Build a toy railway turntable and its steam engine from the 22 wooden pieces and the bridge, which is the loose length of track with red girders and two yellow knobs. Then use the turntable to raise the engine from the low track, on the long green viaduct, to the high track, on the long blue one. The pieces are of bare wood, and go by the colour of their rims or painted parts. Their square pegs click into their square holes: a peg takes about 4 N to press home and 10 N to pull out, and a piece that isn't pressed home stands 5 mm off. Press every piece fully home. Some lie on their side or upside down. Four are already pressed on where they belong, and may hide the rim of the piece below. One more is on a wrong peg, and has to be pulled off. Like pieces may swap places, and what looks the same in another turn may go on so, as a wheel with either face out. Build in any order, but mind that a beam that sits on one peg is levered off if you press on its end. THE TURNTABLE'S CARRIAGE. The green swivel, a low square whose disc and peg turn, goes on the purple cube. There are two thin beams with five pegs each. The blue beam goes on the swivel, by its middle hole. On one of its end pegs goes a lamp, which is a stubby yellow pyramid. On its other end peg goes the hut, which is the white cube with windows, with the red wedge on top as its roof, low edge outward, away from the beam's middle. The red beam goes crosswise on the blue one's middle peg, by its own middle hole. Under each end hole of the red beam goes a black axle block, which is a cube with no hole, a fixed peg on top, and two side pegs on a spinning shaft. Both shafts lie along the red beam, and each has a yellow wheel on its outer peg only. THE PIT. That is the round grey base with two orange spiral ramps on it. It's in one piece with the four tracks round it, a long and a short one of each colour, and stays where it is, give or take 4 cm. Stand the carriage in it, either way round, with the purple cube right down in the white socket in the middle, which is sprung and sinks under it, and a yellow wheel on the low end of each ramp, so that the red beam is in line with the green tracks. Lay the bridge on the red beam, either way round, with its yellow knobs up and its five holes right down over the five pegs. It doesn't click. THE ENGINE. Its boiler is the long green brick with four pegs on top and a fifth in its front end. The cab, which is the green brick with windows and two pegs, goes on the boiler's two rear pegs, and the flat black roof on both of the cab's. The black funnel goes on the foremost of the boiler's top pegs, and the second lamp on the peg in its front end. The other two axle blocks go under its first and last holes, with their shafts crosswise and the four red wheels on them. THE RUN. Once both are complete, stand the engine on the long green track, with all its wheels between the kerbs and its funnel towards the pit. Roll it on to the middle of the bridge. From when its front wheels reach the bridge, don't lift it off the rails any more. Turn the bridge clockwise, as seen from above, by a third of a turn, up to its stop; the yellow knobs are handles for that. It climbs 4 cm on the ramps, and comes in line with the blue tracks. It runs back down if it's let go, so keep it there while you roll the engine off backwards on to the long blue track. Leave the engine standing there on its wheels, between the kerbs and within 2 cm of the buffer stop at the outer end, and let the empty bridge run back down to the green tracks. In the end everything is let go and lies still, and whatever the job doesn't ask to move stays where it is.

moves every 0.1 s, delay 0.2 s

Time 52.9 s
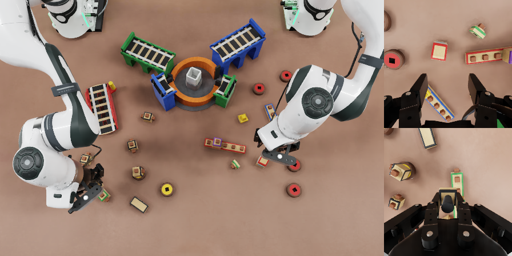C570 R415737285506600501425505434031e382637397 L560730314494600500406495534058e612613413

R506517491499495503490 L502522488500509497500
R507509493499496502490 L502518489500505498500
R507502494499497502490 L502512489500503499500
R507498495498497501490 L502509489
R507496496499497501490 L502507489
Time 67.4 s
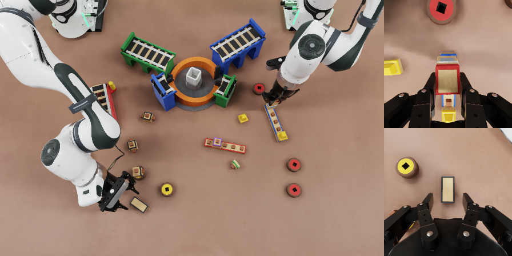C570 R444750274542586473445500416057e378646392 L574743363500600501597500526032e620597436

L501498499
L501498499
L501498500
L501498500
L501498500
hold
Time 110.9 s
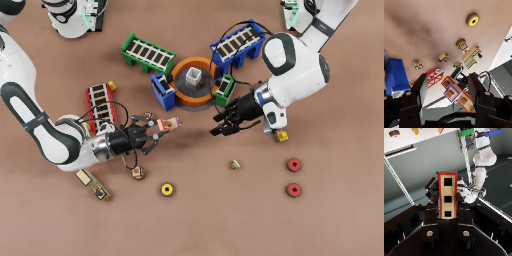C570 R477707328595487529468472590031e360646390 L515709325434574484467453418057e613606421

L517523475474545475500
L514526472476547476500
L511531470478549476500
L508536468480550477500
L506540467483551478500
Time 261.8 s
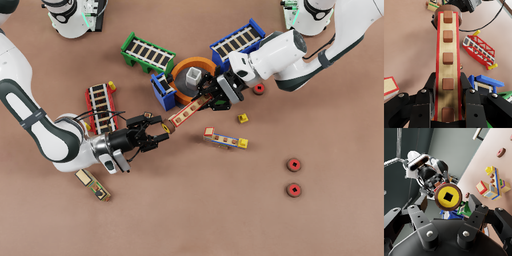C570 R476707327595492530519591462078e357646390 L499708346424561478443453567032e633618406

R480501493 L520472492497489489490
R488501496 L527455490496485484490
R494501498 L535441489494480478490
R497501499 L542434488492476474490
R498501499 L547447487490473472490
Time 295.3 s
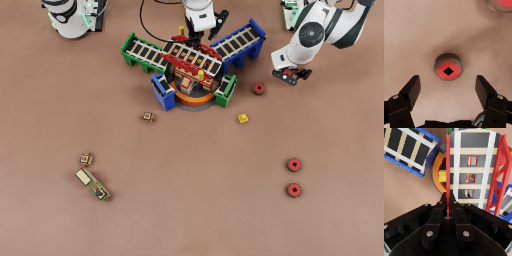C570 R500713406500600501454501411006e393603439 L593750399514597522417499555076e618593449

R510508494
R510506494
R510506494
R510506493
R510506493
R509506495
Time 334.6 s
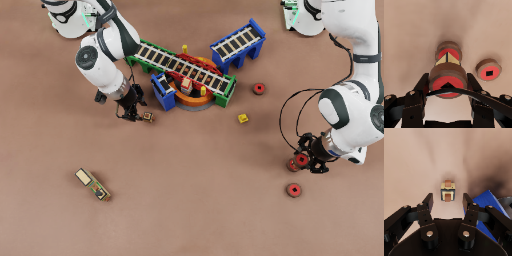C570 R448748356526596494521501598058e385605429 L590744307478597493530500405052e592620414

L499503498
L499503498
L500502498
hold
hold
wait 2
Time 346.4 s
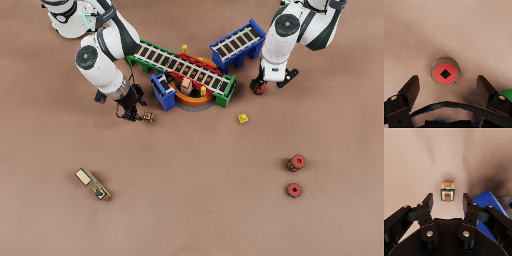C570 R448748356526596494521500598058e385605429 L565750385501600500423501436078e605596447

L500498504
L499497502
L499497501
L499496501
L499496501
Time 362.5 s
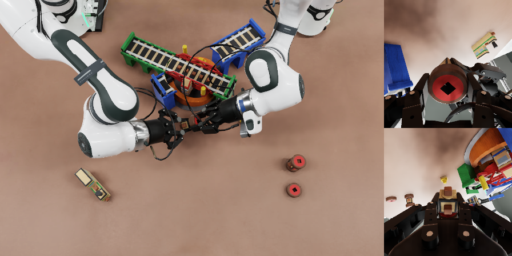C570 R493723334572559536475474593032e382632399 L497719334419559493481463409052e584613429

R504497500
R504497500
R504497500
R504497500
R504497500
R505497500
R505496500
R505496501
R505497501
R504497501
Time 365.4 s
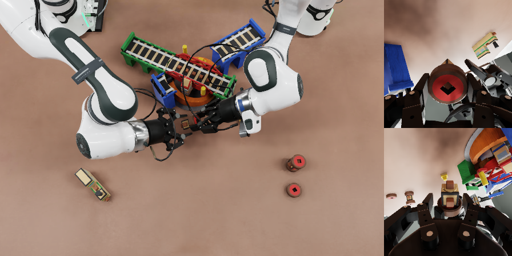C570 R492719332572559537474474593058e382632400 L496720334420559493480463409052e584613429

R422483471482490514530 L538503478502499491490
R414491469479488516530 L553505472503499486490
R410500468477486517528 L568504463504499483490
R408507468478485518514 L577503458505499481490
R408514468479484519500 L581503457506499479490
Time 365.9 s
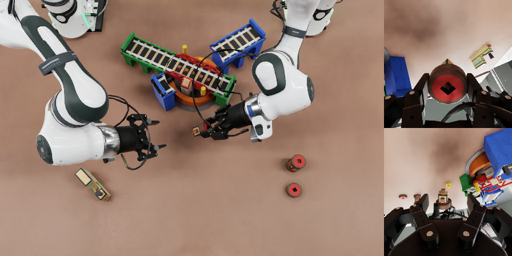C570 R467710319561573530469487594086e376625403 L510721326428568492478466409052e586613427

R409517468480483519500 L582505456506498478490
R410520468480482519500 L581508455505498477490
R411522468481481520500 L580510455505498477490e502520473
R413526467482481520500 L579513455505498476490e501525470
R415529466482481521500 L580515454506497476490
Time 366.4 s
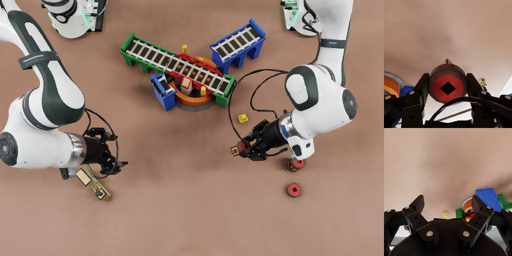C570 R435716307538591519454501589087e373622404 L543721309449586493473476407052e589615421

R421535468483480521500 L581518454506497475490
R427542471484480522500 L581520453505497473490
R445546479487482519500 L576527456505497472490
R460546485490484517500 L571533458504497472490
R475540491493487513500 L554538467504497475490
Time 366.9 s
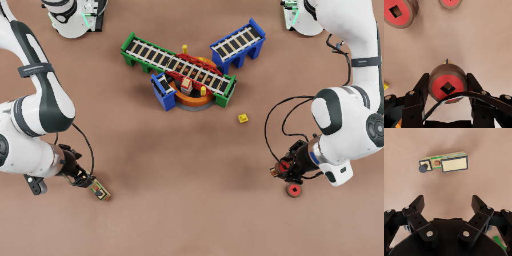C570 R409725296515599507438504578087e372623403 L571725294474596495472487405052e590624411

R483533495494490510500 L540542475504498478490
R488525497496492507500 L523538485503498485490
R489519498497494505500 L513532492502499490490
R489512498498495504500 L509522497502499494490
R488507498497495503500 L509513498501499496490
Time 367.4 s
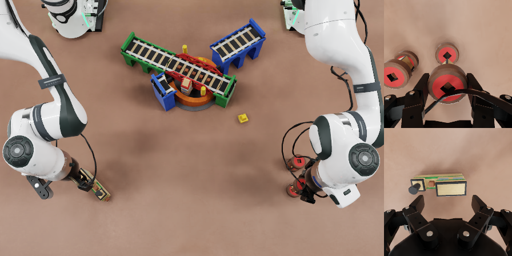C570 R404739294503600502431501572087e374627401 L586740284498600498472498404052e588640401

R489505498497495503500 L509505498501499497490
R489504498498495503500 L509500498
R489504499498495503500 L508499498
R489504499498496503500 L508499498
R491503500498497503500 L507499499
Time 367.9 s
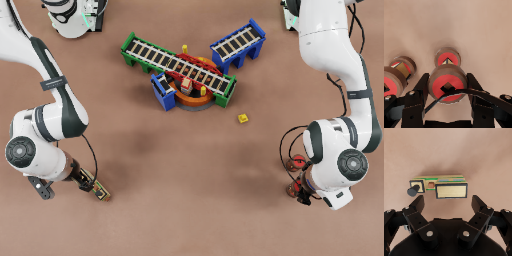C570 R403740293503600501430501571087e374627401 L587744284500600498472499404052e587644400

R494502501499498502500 L507500499
R497500502 L507500500
R499498501 L505500501
R500497501 L502500501
R500497501
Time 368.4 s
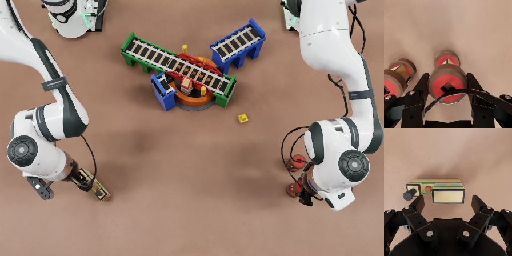C570 R401741293500600500428500569087e374627401 L589744283502600499473499404052e588644400

R500497501
R500498501
R500499502
hold
hold
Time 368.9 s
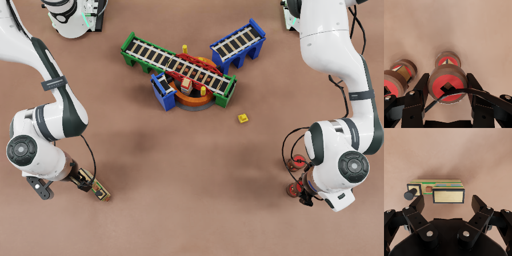C570 R401741293500600499428501569087e374627401 L589744283502600499473500404052e588645399

hold
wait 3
L500503500
L500506500
L500506500
L499505500
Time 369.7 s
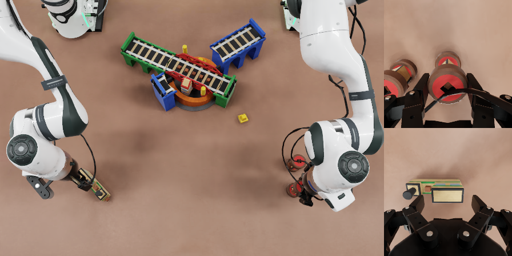C570 R401741293500600499428500569087e374627401 L589744283502600499473500404052e588645399

L499503499
L498501498
L498500498
L498500498
L498501498
L498501498
L499501498
L499501498
L499501499
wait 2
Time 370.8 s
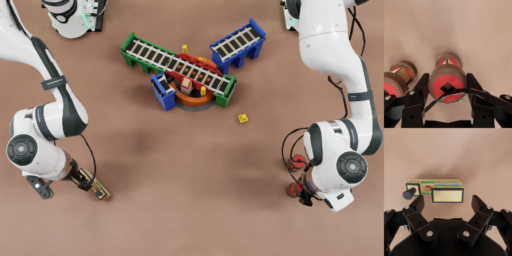C570 R401741293500600499428500569087e374627401 L589745283503600499473500404052e588646399

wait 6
L499501500
hold
hold
hold
hold
L500501500
hold
L500502500
hold
hold
hold
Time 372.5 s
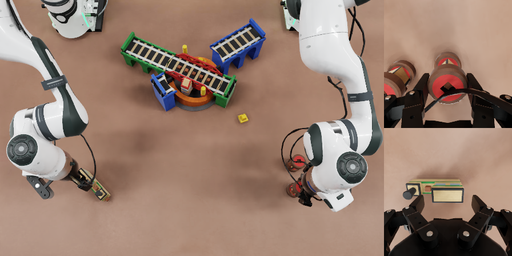C570 R401741293500600499428500569087e374627401 L589746283502600499473500404052e588646399

L500501500
hold
hold
hold
L500501500
hold
hold
L500501500
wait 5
L500504500
L500508500
L500509500
L500508500
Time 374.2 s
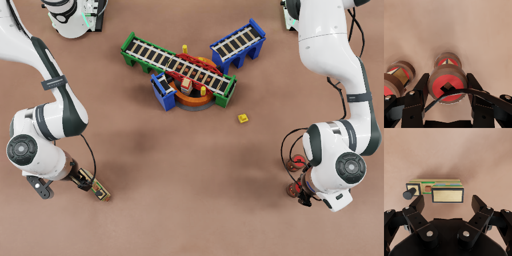C570 R401741293500600499428500569087e374627401 L588747283502600499473500404052e588646399

L500506500
L501507500
L500507500
L501507500
L500507500
L500507500
L501505500
L501504500
L501503500
L501503500
L501503500
L501503500
L500503500
L501503500
L501502500
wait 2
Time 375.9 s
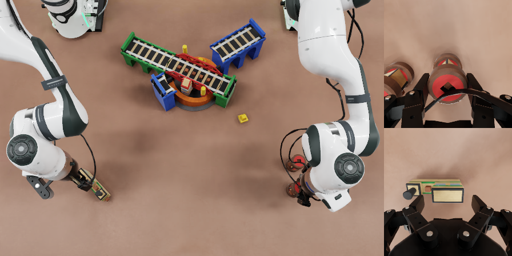C570 R401741293500600499428500569087e374627401 L589749283502600499473500404052e588647399

hold
L500500500500500500526
L500500500500500500526
L500500500500500500526
L500499500500500500520
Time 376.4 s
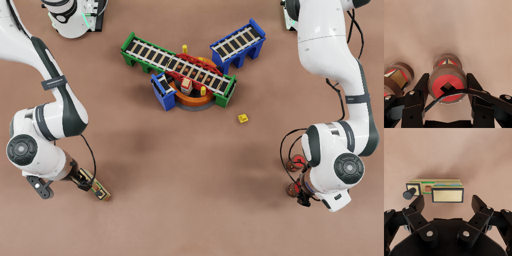C570 R401740293500600500428500569087e374627401 L589749283502600499473500404058e588647399

L499486500500500501506
L497474500
L497461500
L498451503500501502500
L500453508500511506500
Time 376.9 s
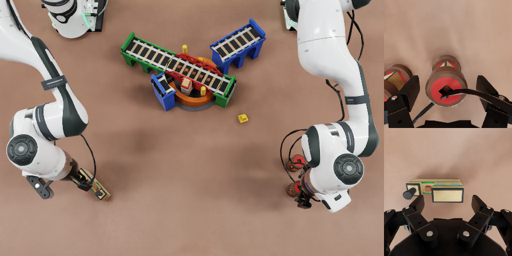C570 R401740293500600500428500569087e374627401 L589749282502600498472499404078e588647398

L502459512500520509500
L507471520499532514478
L510480527497540519478
L512488531493545521479
L512491534490547523495
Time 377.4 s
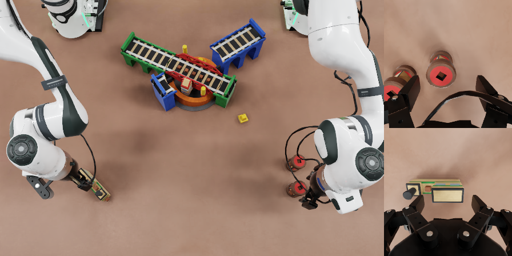C570 R401740293500600500428500569087e374627401 L590736281492600495446492416061e593639400

L510494537487547522500
L507495539484547522500
L506496538480546521500e545460514
L506497538477546521500e546467512
L505498537474544521500
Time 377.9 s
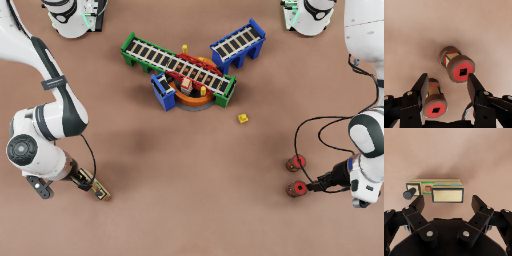C570 R401740293500600500428500569087e374627401 L598738287462592493414462466056e606629400

L506498536472543520500
L504499536469542519500
L502499535467541519500
L500499534464538519500
L499500532463536519500
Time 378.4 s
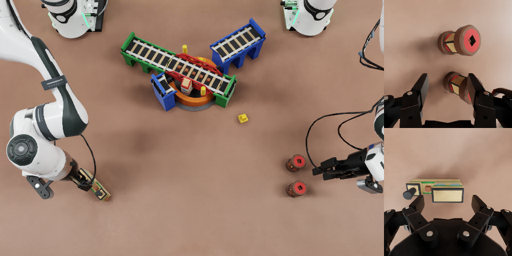C570 R401740293500600500428500569087e374627401 L605743295439578489422443526056e620625400

L498503530460534518500
L497506527459532518500
L493509523458529517500
L489510520457526517500
L484507514462521515500
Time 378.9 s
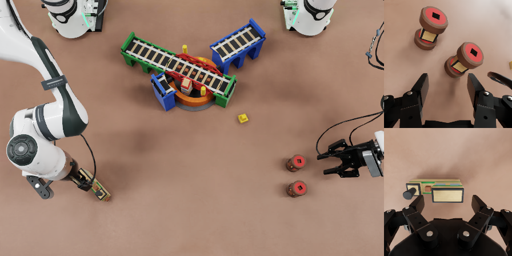C570 R401740293500600500428500569087e374627401 L609746305417554487462463585056e635629398

L481504509468517513500
L479500503477512510500
L477498500484509507500
L476496499491506505500
L477495500496504503500
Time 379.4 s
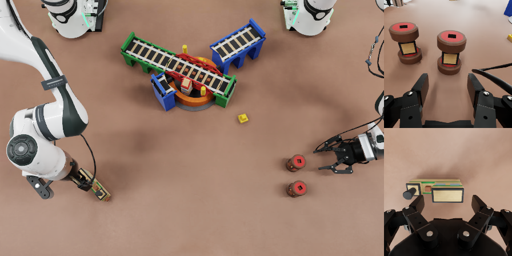C570 R401740293500600500428500569087e374627401 L607751308408537485483496598056e643637395

L481494501499503503500
L486494503500502502500e502498501
L489494503e502498502
L490495504
L491496505
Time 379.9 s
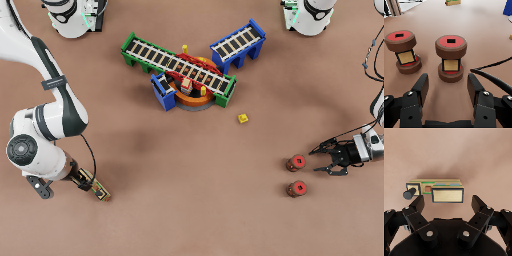C570 R401740293500600500428500569087e374627401 L603751307407533485485501599056e643639394

L492496505
L492497506
L495498506
L498499506
L500500506
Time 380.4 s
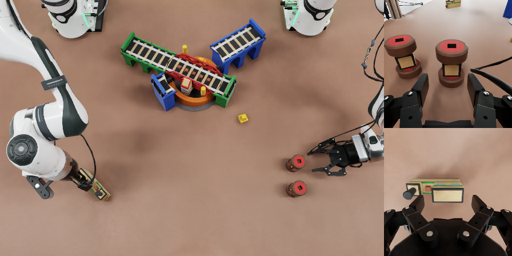C570 R401740293500600500428500569087e374627401 L601750306406532486485501599056e643639394

L501499505
L501499503
L500498503
L500498502
L499497501
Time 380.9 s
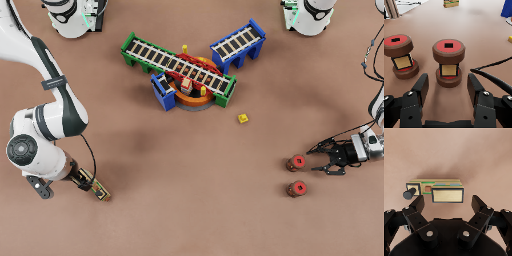C570 R401740293500600500428500569087e374627401 L601751307406533487487501599056e644639394

L499497501
L500497501
L500497501
hold
hold
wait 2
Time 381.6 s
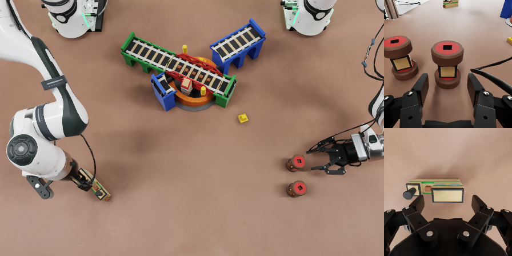C570 R401740293500600500428500569087e374627401 L601750308406532487487501599056e644638394

L501502499
L501502499
R500507499 L494504498
R500513499 L488506497
R500520499 L481508497
R500523498 L477509496
R501523497 L477510495
R501520496 L478510494
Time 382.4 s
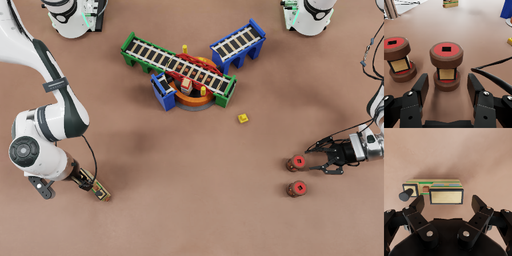C570 R401744294500600501428499569087e374628400 L598750308406533487487500599056e643638394

R501515496 L482510493
R501511495 L486509492
R501507495 L489508491
R501505496 L492508491
R500503496 L493507491500498502500
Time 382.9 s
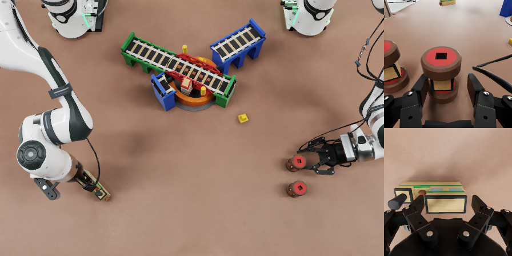C570 R401751294500600501428499569087e374631398 L592752309407534489489500599056e641638394

R500502496 L494507491499497502500
R500501496 L494507490499497502500
R500501496 L495507490499497502500
R501501497 L495506491499497502500
R501501497 L495506492
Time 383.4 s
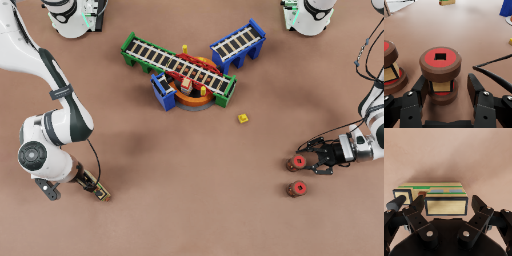C570 R401751294500600501428499569087e375632398 L592752309407534489489500599056e640638394

R500501498499500500460 L497505493499499501460
R500501499499500500460 L499503494498500500460
R499501500499500500460 L502501495498501500460
R500500500500500500460 L503500497498501500462
R500500501500500500460 L502500500499501500468
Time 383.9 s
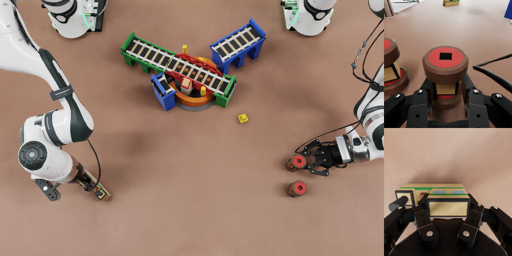C570 R401752293500600500428500569066e375632398 L590754307406533487486499599035e640640393

R500500501500500500460 L501500502500501500468
R500500501500500500460 L500500503500501500468
L500500503
L500500503
L500500503
L500500502
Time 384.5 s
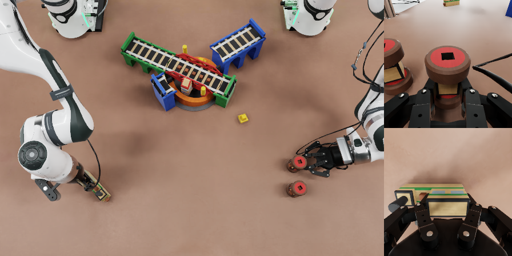C570 R401752293500600500428500569064e375632398 L590754306406533487486501599032e640641392

L500500502
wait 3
R500490501 L500490501
R500481501 L500481501
R499465506500496497490 L496465503503500502490
R499449511501493495490 L492449504507500504490
R501433527502486489490 L473440512514500508490
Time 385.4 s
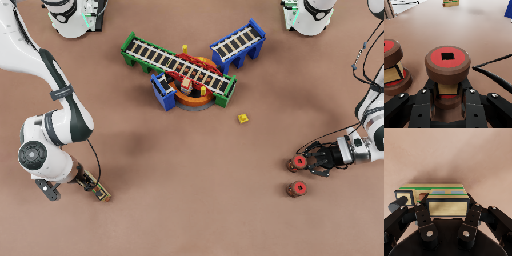C570 R401751292500600499428501569064e374631398 L590753306406532487487501599032e639640393

R504423543503481484490 L455437520521500511490
R508421556503476479490 L434444529525500512490
R511423565502473477490 L421452533526500513490
R518431567500471475490 L415459534527500513490
R523439566497469474490 L414464534527500513490
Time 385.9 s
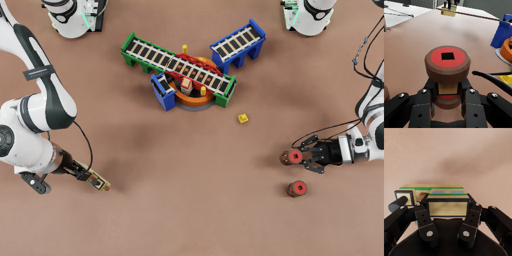C570 R404731299516599500417513554064e369619407 L577736309403522495491482598032e636634395

R532450560494468473490 L415467532527501512490
R538457554492468471490 L416468530526501512490
R546468543489468470490 L416469528526502511490
R552476533486469468490 L415471526526503510490
R558487520484471468490 L414474524526504510490
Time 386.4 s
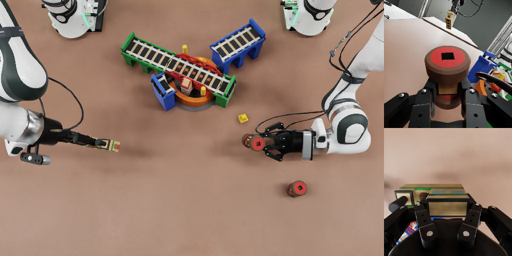C570 R415712318547588507413545519064e361606421 L543726321400506504500452588032e627631396

R562495510482473467490 L412477520526504510490
R566504498481475467490 L414480514525505509490
R570511487481477466490 L415481507524505509490
R571516476480481467490 L427481498521505507490
R572516467480484467490 L438482491518503506490
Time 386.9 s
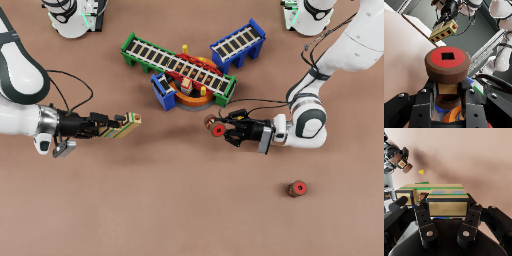C570 R436712327573567513436573479064e359608418 L511718333401491512514429569032e617634395

R564510464483488470490 L454484485512501504490
R556504465485491474490 L466484483508499503490
R544496469488494479490 L476486483505498502490
R536489474490497482490 L481487485504498501490
R527483480492498486490 L487489487504498500490
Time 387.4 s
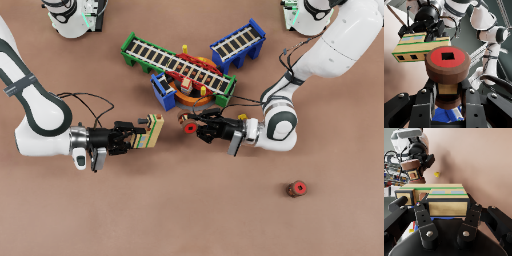C570 R457723322587546517466582453064e356626401 L490714334403484516522421557032e609641393

R521480484494499488490 L491490489504498500490
R514479487495499491490 L493491490504498500490
R510480489496500492490 L494492491504498501490
R508481490497500493490 L495493492504498501490
R507481490498500494490 L495493492504498501490
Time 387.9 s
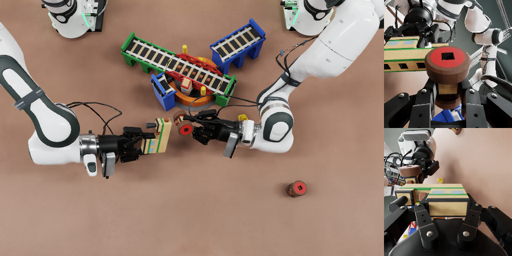C570 R465724318591539518476581447064e357634396 L488713332403484516522421557032e607642393

R506482491498500494490 L495493493503498501490
R506482491498500494490 L497494495
R505485493499500494490 L500496496
R503489496499500495490 L502499498
R500495498500500497490 L503500499
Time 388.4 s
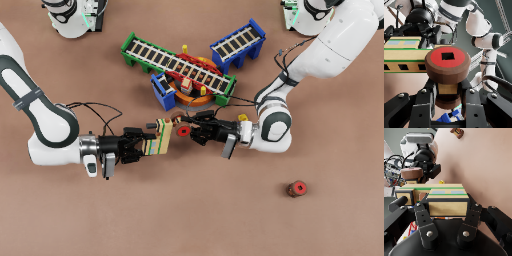C570 R466722317592537516477581445064e357634396 L486711331402483514522419555032e607642393

R498498500 L502501500
R498499501
R499499502 L500500502
R500500502 L500499502
L500499502
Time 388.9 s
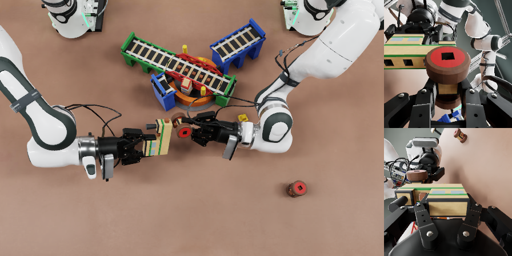C570 R466720315593533516480581445064e356635395 L487711330402482513522419554032e608643392

hold
R500501502
R499501502
R499501501
R499501502
R499501502 L498499501
R499501501 L495497501
L495497501
L496498500
L497499499
L498500499
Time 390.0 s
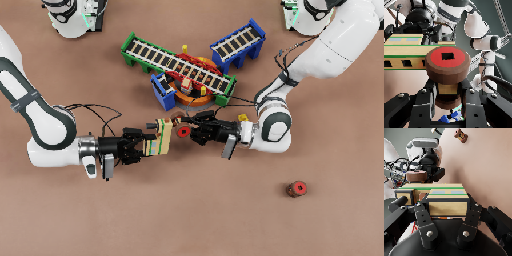C570 R467719316593533516481581445064e356635395 L486710330403482513523419554032e608643392

L498500499
L498500499
L498501499
L498501500
L498501500
L498502500
L499502499
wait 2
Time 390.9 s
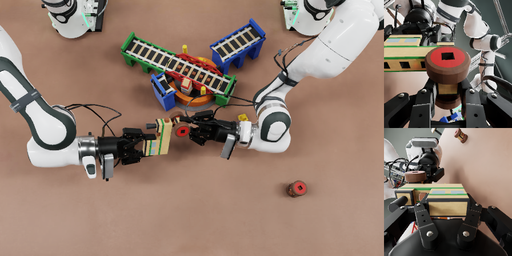C570 R467719316593533516481581445064e356635395 L485710330403482513523419554032e607643393

hold
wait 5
L500500500501499501490
L500500500
L499500500
hold
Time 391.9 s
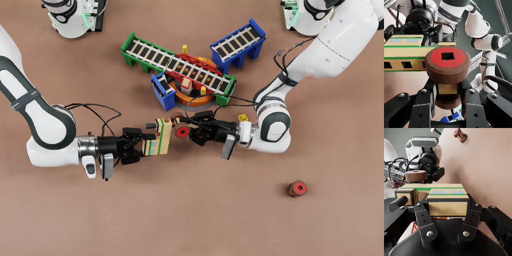C570 R466719316593534516480581445064e356635395 L485710330402482513522419555032e607643393

hold
hold
L500500501
hold
L499499501
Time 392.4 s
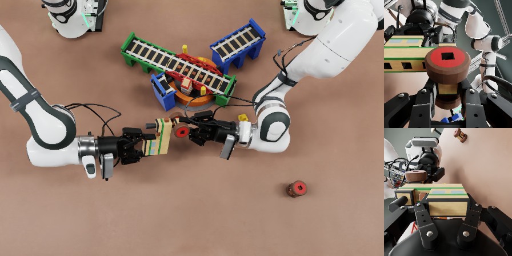C570 R466720316593534516480581445064e356635395 L485710330402482512522419554032e607643393

hold
L499499501
hold
L499499501
hold
L499499500
hold
hold
hold
L499499499
hold
L499499499
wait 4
L497498499500499498490
L493497499500498497490
L494497499500499497490
L496497500
R502500502 L498497501
